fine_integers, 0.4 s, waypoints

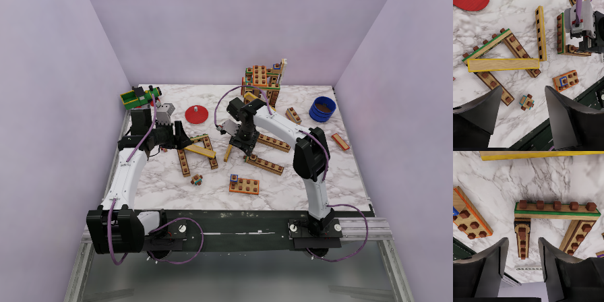R 315 -56 97, 0 8 -100, 93 -38 -3, 48. L 297 216 199, 59 -55 -58, -37 -83 41, 66. Camera -161 69 939, 48 -3 -87, -1 -100 2
31483,-5605,9664,-25524,-17143,-686,4822,29665,21611,19857,23810,-2568,9806,6581

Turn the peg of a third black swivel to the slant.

30730,-6999,10031,-26216,-17183,107,4719,29666,21611,19858,23816,-2563,9787,6498
